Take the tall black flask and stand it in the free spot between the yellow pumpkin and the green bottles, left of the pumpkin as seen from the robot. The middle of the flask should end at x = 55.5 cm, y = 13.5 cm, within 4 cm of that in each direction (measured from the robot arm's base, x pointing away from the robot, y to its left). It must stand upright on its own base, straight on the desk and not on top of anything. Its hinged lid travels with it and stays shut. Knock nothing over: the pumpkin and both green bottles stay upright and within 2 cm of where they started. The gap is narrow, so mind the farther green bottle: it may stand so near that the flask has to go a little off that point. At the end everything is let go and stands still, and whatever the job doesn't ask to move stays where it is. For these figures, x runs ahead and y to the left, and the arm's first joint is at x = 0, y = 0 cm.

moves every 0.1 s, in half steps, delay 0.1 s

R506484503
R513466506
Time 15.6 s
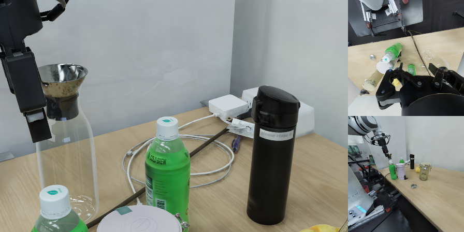C526 R459568378513599497461508592087e390472281

R539442517
R564422526498500502500
R585430533499500504500
R598448537497498506500
R602468539495498507500
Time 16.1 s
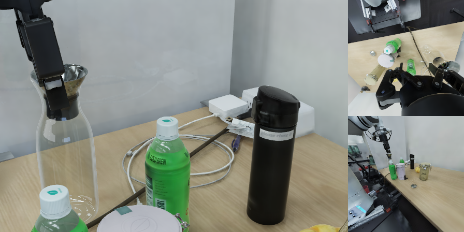C526 R468558383513599500462505592087e394471284

R602484541493498507500
R603492543493498507500
R601494545495498507500
R575494532495498507500
R575494532495496507500
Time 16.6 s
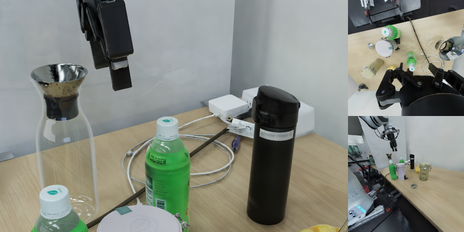C526 R484557390510600500462504592087e407468295

R579492532497496504500
R590490537497496504500
R572492525496498503500
R576494528495498505500
R581494532495498505500
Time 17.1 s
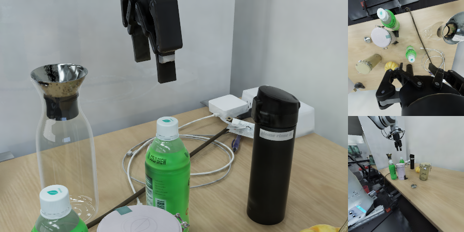C526 R496557396507600501462502592087e419469302

R592492536497496504500
R574492526497496504500
R578494528497498504500
R583494529497498504500
R592492536497498504500
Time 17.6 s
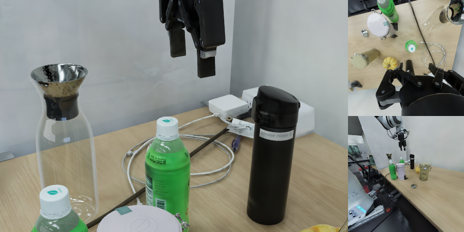C526 R509556402505600501462501592087e431471309

R572492527497496504500
R579496530497496504500
R583498531497496504500
R591498534497498504500
R574498526
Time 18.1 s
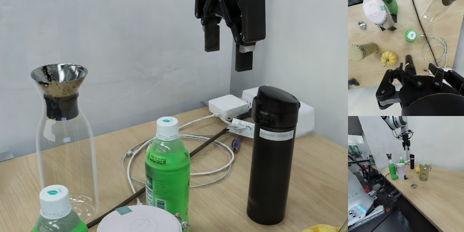C526 R522556408503600501461500592087e443477315

R572504525
R564506524
R559506522496496503500
R553504519
R547502516
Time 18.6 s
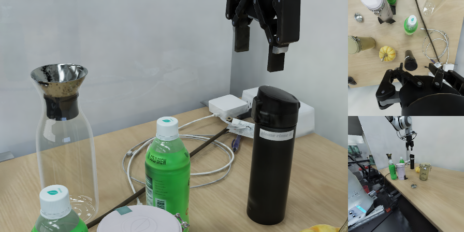C526 R532559412501600501462499592087e452483321

R536500511
R529500508
R525500505
R525500503
R527502503496498501500
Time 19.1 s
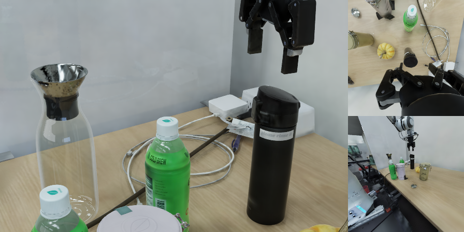C526 R536560415500600502462498592087e457487324

R526502501
R524502501
R518500500
R514496496
R509494495496496499500
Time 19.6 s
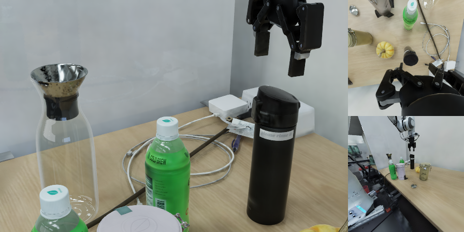C526 R539561416499600502462498592087e459490325

R507492493496496499500
R507494495
R506498497
hold
hold
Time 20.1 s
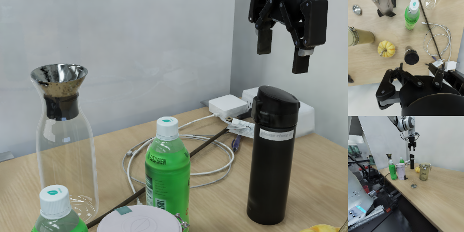C526 R540560415500600500460500592087e459490326

hold
hold
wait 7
R497506490
R498516482
R497540480
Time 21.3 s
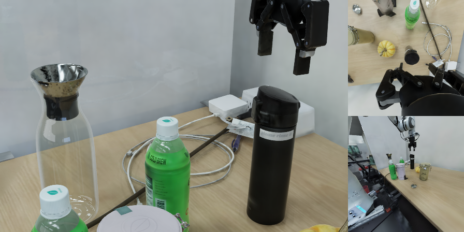C526 R540561415499600500460500592087e460491326

R496558482
R496558486
R497556490
R499548494
R499542496
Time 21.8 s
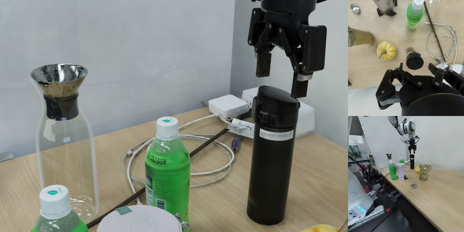C526 R539570413498600498460501592087e460491326

R501536496
R502532498
R504524497
R504522497
R504522499
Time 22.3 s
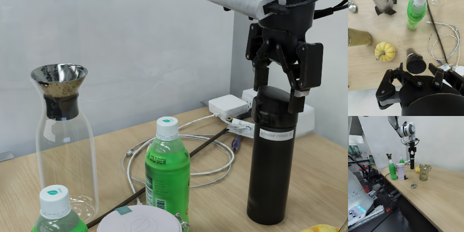C526 R539575413498600498460501592087e460491326

R504526499
R504526499
R504522499
R506516499
R506512499
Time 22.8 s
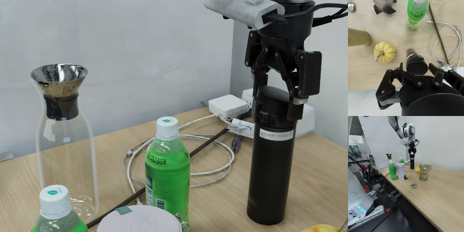C526 R539577413498600498460501592087e460491326

R506508501
R506508501
R504508501
R502508500
R500504498
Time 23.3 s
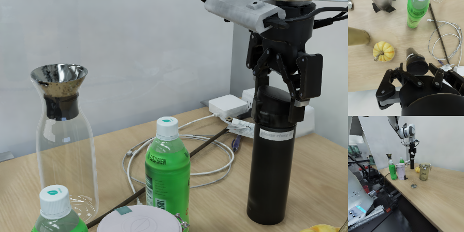C526 R540579413499600500460500592087e461491325

hold
R496496499
R496494499
R496494499
R496494497
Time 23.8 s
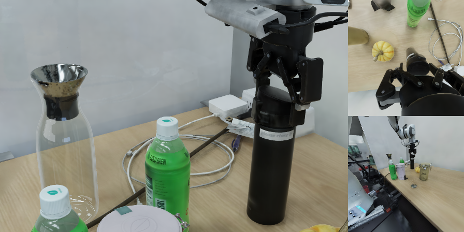C526 R540579413499600500460499592087e461491325

R497498496
hold
hold
hold
hold
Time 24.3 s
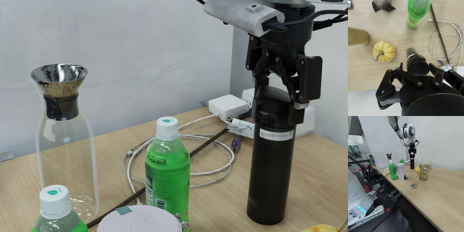C526 R539579412499600500460500592087e460490325

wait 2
R500500502500502500460
R500500502500502500460
R500500502500500500460
R500500502500500500460
R500500502500500500460
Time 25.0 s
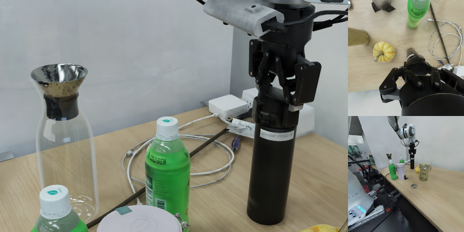C526 R539579412499600500461500592066e460490325

R500500502500500500460
R500500502500500500460
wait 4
R500484502
R500470502
R494440497
R487412490
R464408469
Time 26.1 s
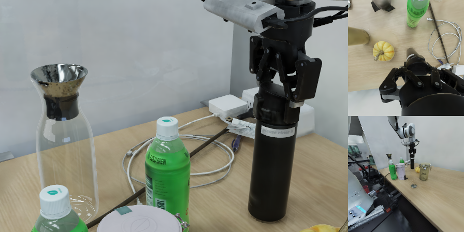C526 R540575413501600501460499592066e459489324

R443416449
R432436442
R418462430
R414480427499500506490
R418490430501500506490
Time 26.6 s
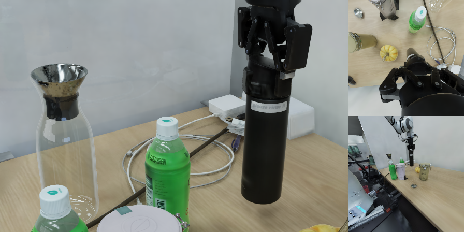C526 R531565405502600499461502592066e451482319

R437494448
R448500458
R457504465506498503490
R462506471506498503490
R467504476506498503490
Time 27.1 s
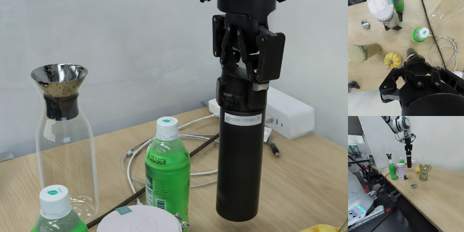C526 R523566398501600497462503592066e443476313

R471500480506498503490
R478494487506498503490
R485496492506496503490
R487498496506496503490
R490502497508496503490
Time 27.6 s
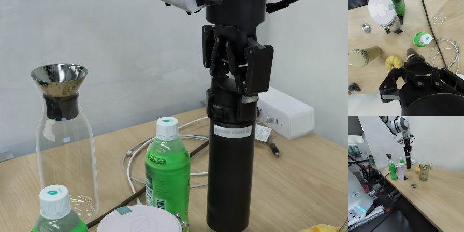C526 R520569395501600497462503592066e440474312

R490504499508496503490
R492500499506496503490
R492492499506496503490
R494488501506498503490
R496484503506498503490
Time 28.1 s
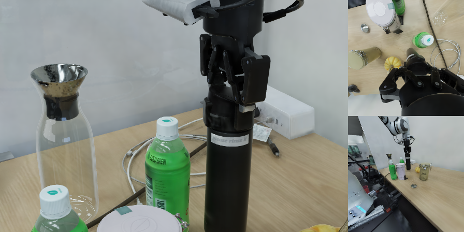C526 R519572395501600497462503592066e440474311

R496484503506498503490
R496484503506498503490
R496486501506496503490
R496490501
R496496501
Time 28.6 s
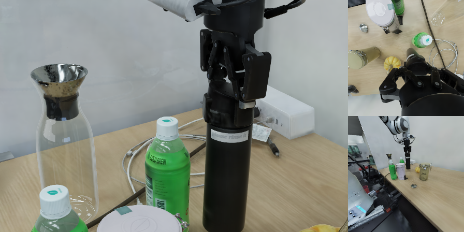C526 R519570395500600500461500592066e439474311

hold
R498504500
hold
hold
hold
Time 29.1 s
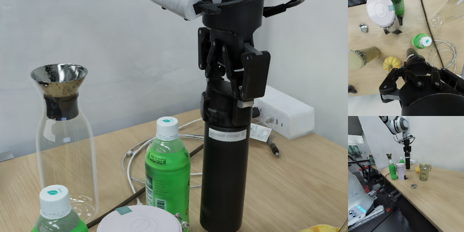C526 R518570395499600500460500592066e439474310

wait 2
R500512502
R500524502
R498532502
R500536502
R501534504
R503532504
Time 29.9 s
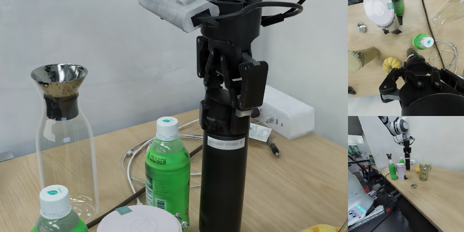C526 R518574394499600500460499592066e439474311

R503524506
R505524505
R505522505
R505524505
R504520503
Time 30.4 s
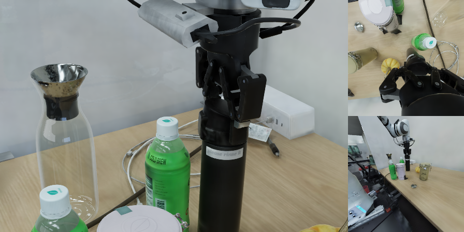C526 R518577395499600501460499592066e440474311

R504514503
R504510503
R504508503
R504506503
R504506503
R504506503
R504506503
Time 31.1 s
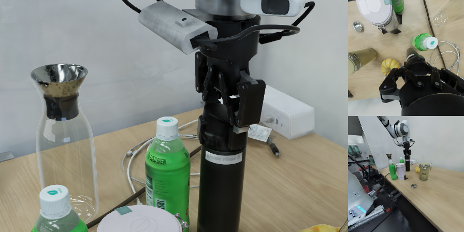C526 R518579395499600501460499592066e440474311

R504502503
R504502503
R504502503
R504502503
R504502501
R504502501
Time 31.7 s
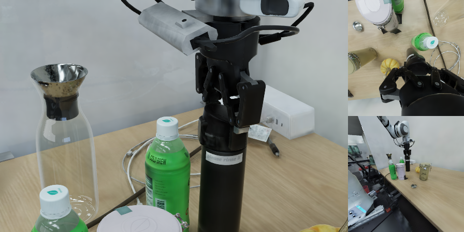C526 R518579395499600500460499592066e441475311

hold
hold
hold
R500502498500500500522
R500502498500500500522
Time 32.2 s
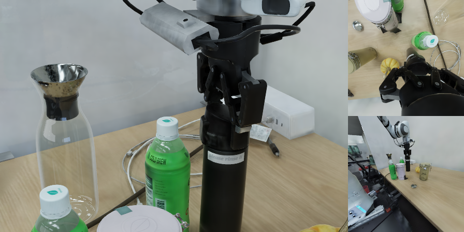C526 R518579395500600500460500592066e441475312

R500502498500500500522
R500500498500500500515
R498498498500500500506
hold
hold
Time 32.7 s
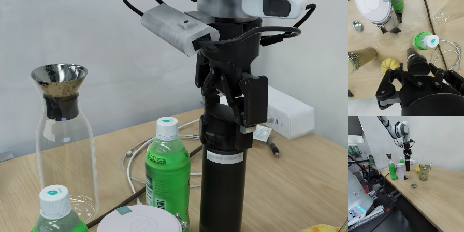C526 R519579395499600500460500592088e441475312

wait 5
R500484498
R500470498
R498442498
R493418495
R491404491
R487398492
R485414494
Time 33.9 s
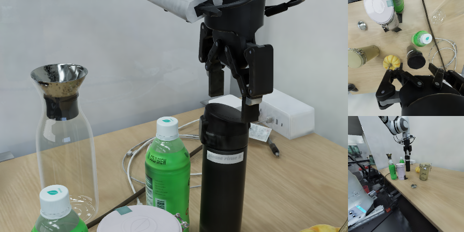C526 R520566396502600500461501592088e438474310

R485434496499500506500
R486464498499500508500
R486486498499500508500
R486498500499498508500
R486502500499498508500
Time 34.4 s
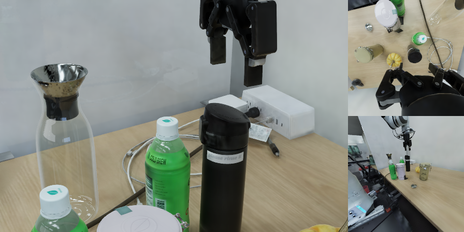C526 R520557395503600500461501592088e436472309

R486502500501498508500
R486502500501498508500
R488502502501498508500
R492500501501498506500
hold
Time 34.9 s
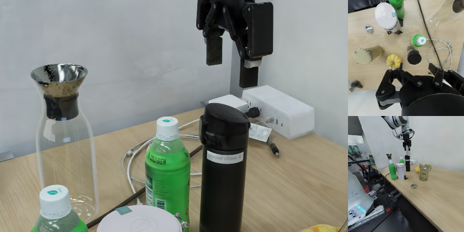C526 R518558395501600500461501592088e436472309

hold
hold
R504502499
R504502499
hold
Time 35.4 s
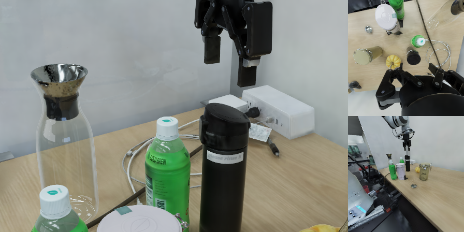C526 R518557395500600500460500592088e436473309

hold
hold
hold
hold
hold
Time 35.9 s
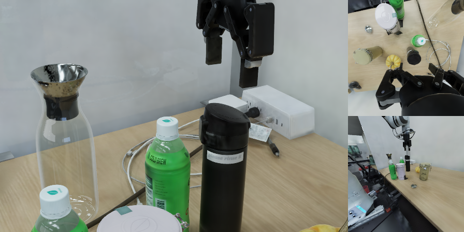C526 R519558395500600500460500592088e436473309

hold
hold
hold
hold
hold
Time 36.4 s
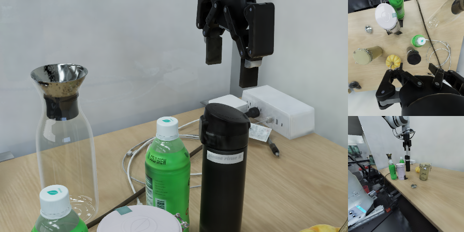C526 R519558395500600500460500592088e436473309

hold
hold
hold
hold
hold
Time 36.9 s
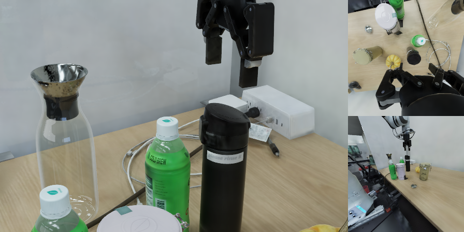C526 R518558395500600500460500592088e436473309

done
